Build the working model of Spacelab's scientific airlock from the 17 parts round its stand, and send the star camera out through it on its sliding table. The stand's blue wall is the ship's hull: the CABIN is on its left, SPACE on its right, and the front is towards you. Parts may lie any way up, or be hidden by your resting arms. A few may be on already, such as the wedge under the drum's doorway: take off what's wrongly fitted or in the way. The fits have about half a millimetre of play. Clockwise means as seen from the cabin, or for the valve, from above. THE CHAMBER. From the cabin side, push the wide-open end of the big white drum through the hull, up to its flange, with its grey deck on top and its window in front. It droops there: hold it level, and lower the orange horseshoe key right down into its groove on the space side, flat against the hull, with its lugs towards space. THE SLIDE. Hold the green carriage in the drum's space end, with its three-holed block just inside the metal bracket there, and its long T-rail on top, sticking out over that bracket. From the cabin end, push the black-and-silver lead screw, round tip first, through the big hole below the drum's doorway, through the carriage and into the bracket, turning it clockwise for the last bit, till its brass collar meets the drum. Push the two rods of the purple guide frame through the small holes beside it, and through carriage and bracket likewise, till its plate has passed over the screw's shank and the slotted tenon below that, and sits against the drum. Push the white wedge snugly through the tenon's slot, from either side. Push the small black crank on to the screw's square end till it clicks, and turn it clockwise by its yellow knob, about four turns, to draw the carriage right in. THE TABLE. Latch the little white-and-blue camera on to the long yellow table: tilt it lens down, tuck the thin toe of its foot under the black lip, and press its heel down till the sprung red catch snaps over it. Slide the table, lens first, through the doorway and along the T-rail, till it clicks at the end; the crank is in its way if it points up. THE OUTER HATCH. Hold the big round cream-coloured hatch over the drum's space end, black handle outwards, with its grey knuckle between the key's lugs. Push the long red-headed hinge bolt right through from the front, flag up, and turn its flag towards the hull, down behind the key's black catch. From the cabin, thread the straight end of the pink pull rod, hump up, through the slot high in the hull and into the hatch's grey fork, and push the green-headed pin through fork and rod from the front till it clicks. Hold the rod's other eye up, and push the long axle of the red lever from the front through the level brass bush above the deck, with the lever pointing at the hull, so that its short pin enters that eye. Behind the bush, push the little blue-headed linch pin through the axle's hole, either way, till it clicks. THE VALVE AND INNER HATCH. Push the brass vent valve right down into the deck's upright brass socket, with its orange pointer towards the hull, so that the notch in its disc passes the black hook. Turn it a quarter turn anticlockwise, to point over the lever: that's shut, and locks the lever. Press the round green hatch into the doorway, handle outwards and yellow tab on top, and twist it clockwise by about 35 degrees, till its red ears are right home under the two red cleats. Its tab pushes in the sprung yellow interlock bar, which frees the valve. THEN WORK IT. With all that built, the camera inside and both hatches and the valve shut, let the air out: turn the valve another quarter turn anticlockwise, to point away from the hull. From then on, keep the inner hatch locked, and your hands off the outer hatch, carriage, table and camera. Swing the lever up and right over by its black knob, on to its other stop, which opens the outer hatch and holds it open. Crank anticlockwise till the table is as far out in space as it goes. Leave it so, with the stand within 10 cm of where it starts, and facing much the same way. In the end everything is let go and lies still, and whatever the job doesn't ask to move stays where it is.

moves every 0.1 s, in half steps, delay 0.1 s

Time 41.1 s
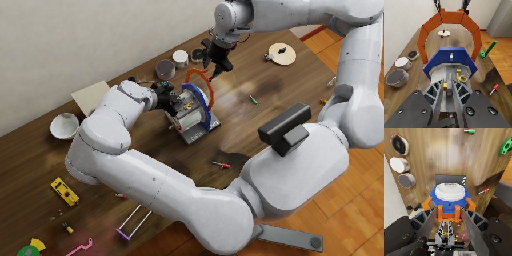C565 R515713397476596485559502419040e605634390 L492732383560568542558500418014e455636298

R491496489494498505490
R490496490495498507490
R491496492495500504490
R491496489495500504490
R488496489497500505490
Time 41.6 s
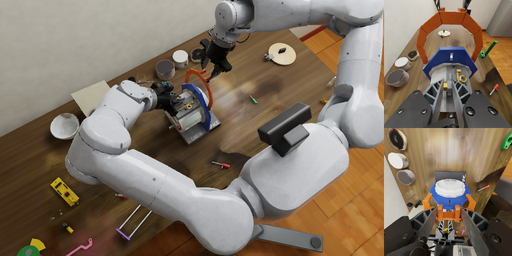C565 R513712396473594482559502419040e606635390 L492732383560568542558500418014e455636298

R488496489497498505490
R491498489495498504490
R489496488494500505490
R488496489495500507490
R493498493
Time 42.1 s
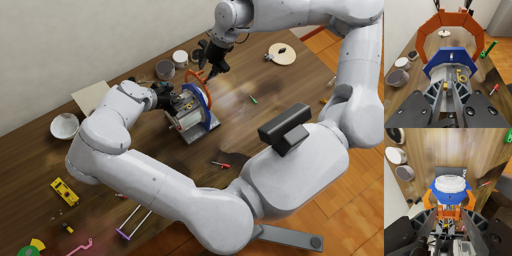C565 R511711394469593480559502419040e606635390 L492732383560568542558500418014e455636298

R498500496
R498500496
R498500496
R498500496
hold
hold
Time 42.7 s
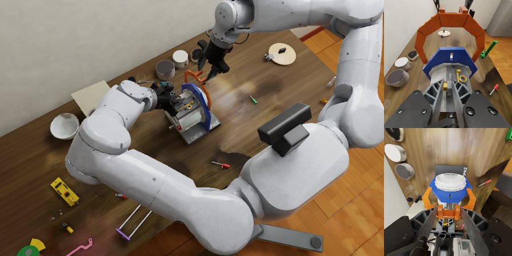C565 R511711393468592479559502419040e606636390 L492732383560568542558500418014e455636298

hold
R504504498497500498490
R504506498494502498490
R503510499
R502514501
R502514501
R503512502
